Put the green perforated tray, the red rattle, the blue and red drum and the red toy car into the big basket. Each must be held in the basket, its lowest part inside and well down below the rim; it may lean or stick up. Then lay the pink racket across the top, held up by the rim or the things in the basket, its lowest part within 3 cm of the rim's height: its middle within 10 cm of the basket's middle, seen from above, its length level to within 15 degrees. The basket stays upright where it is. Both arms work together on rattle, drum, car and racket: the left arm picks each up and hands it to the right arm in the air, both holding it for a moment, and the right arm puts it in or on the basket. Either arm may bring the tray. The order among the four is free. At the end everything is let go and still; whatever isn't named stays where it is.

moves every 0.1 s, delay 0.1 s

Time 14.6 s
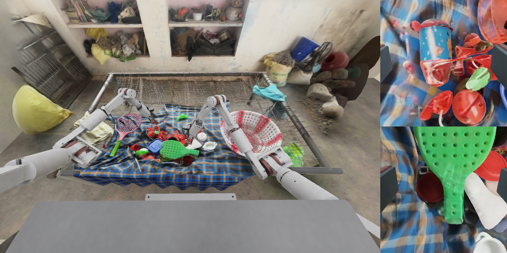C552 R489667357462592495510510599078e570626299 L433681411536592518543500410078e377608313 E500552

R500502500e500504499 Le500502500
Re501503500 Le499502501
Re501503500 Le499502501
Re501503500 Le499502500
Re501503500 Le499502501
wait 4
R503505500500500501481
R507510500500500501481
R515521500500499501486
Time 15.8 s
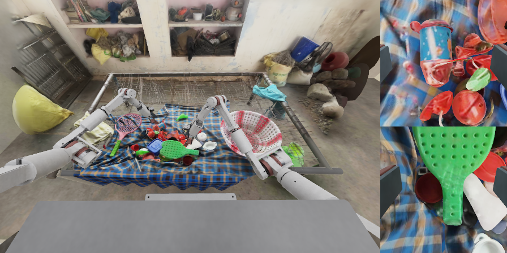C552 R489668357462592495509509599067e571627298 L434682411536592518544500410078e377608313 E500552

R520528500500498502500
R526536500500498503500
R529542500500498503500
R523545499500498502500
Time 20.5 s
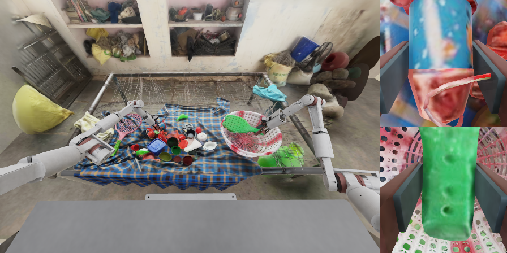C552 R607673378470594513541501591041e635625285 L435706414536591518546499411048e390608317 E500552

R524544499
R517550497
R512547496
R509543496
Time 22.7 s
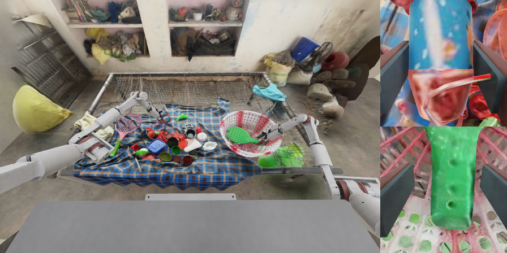C552 R618700377470594513542501591056e636628279 L448688415538591519543501409048e390607317 E500552

R482467499501497503523 L544474473506510498490
R468467499502496505516 L547477469505511497490
R458468499502495506500 L547475469505510497490
R451469499502494507500 L548475469506510498490e509516489
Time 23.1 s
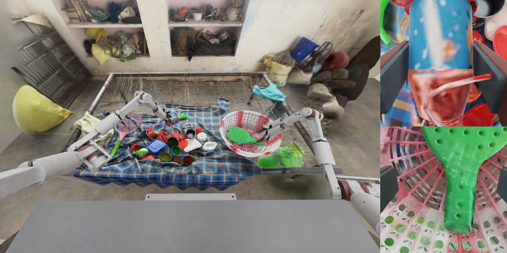C552 R609686376464592513538502593078e635628280 L466676404544588520529507405048e388613312 E500552

R447469500503494508500 L548476469506511498490e513514491
R446469500503494508500 L550475469505511497490
R446469499502494508500 L548475470505510497490
R447468499502494508500 L549474470506510497490
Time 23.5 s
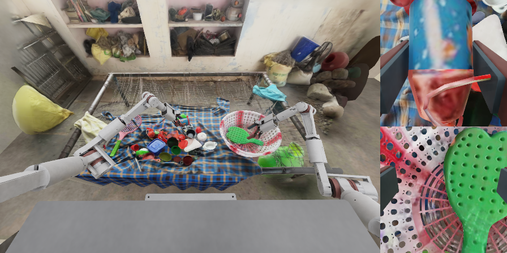C552 R587673375453587512529503596078e629630283 L486665391550584520515514402048e392617310 E500552

R446468500502494508500 L549474469506510497490
R446468500502493508500 L543477472505509497490
R446468499502493508500 L537481476504508498490
R446468499503494507500 L526487483503506499490
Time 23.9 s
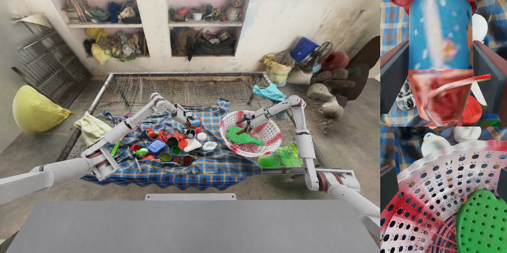C552 R565660374442581509520504598078e620630288 L505655380556581519502522402048e398619309 E500552

R446468499503494507500 L518491489502504499490
R446468499502494508500 L508496495
R446468499502494508500 L502499499
R452472499502494507500 Le505505496
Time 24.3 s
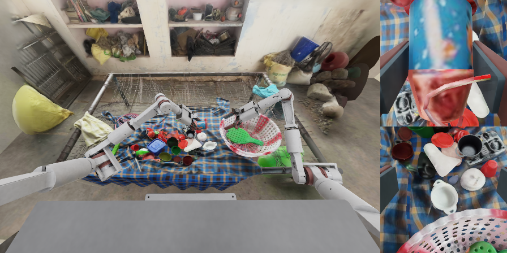C552 R542646374432573507512502599078e610630294 L511653375557580518497524403048e401619309 E500552

R458476499502495506500 Le505505496
R471483499501497504500
R481489499500497503500
R491495500
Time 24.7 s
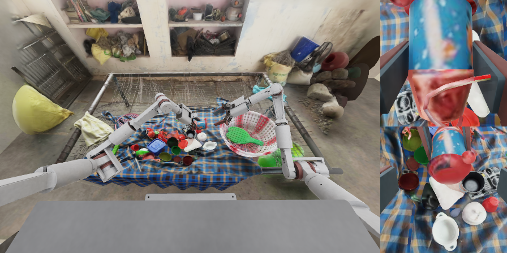C552 R527636374426568504505500600078e601628298 L511652376557580518497524403048e402619309 E500552

R497499500
hold
hold
R499505501
R497509501
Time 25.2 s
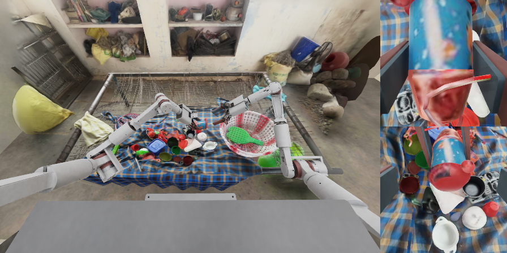C552 R526636374426567503504500600078e600628299 L511652376557580518497524403048e402619309 E500552

R494517501
R492523501
R489526501
R487526501500501500500
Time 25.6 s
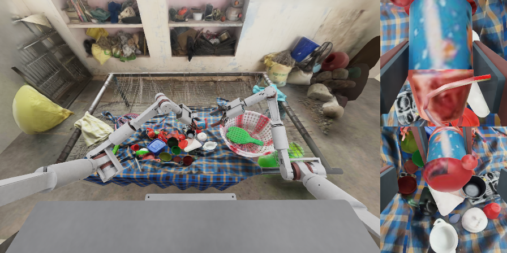C552 R523642375425567503504500600078e599629297 L511652376557580518497524403048e402619309 E500552

R487521500
R488516499
R491510500
R494507500
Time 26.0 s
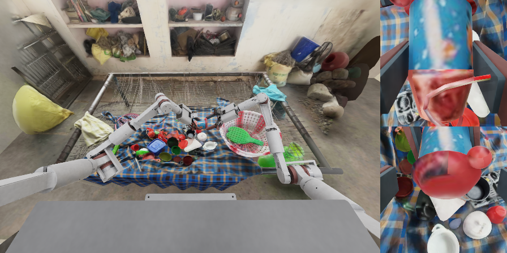C552 R518650375426567504505500600078e596632295 L511652376557580518497524403048e402619309 E500552

R497504500500500500460
R499502500500500500460
R500500500500500500460
R500500500500500500460
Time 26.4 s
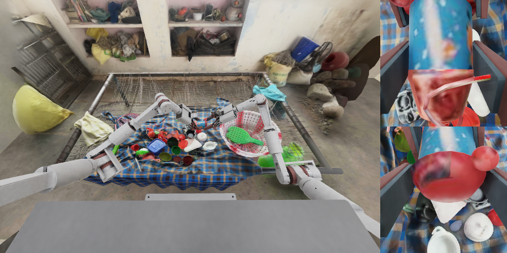C552 R517651375425567504505500600056e596632294 L511652376557580519497524403048e402619309 E500552

R500501500500500500460
R500501500500500500460
hold
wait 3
L500500500500500500520
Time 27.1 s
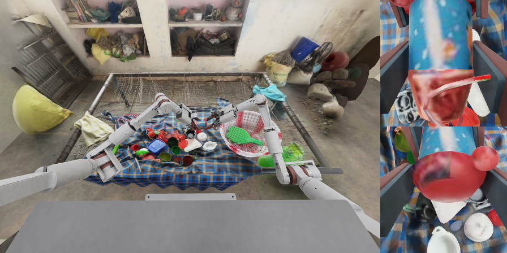C552 R517651375425567504505500600056e596632294 L511652376557580519497524403048e402619309 E500552

L500500500500500500520
L498498499500500500518
L496495499500500500505
R508501499 L490487497
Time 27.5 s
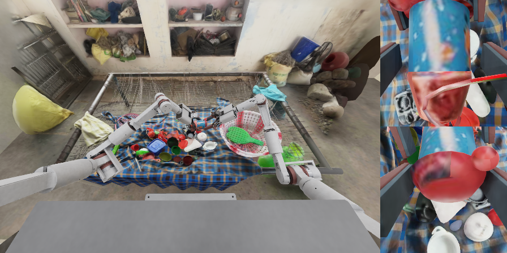C552 R517651375426567504505500600056e596632294 L511651375557580518497524403066e402619309 E500552

R515502499 L484481496
R530505497500502499490 L473484499500501502500
R542506496 L465489502499502503500
R555509495500503498490 L455502508498503506500
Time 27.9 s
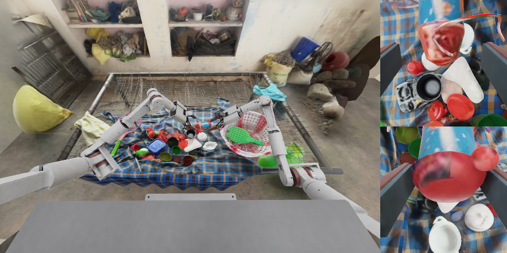C552 R525653374426567504505500600056e601633292 L502646373556581517496523403066e396618310 E500552

R563510495500503498490 L449514511498504508500
R566510494500503498490 L444523515498505509500
R566510494499504498490 L443527516497506510500
R566510494499503498490 L442529517497506511500
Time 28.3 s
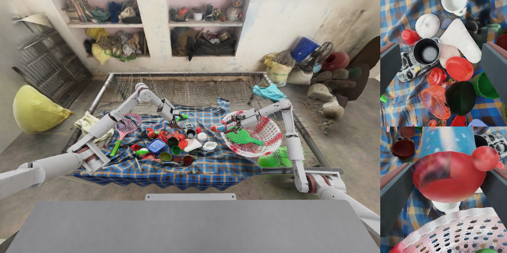C552 R551656372428569507509500600056e614634286 L481652378547588510485519403066e386613312 E500552

R565510494500503498490 L442528517497505510500
R560515495500503498490 L442529516497505510500
R556521495499503499490 L442529516497506510500e491490505
R546531496 L442528516497506510500e495490506
